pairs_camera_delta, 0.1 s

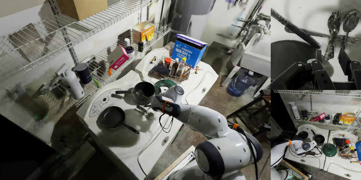R 145 129 1106, -33 38 86, -59 63 -50, 29. Camera 1056, 0 -62 -78

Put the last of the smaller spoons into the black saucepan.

position x=-19 y=+17 z=+28 rotation rx=-6.8 ry=+3.5 rz=-3.3 grip=-14
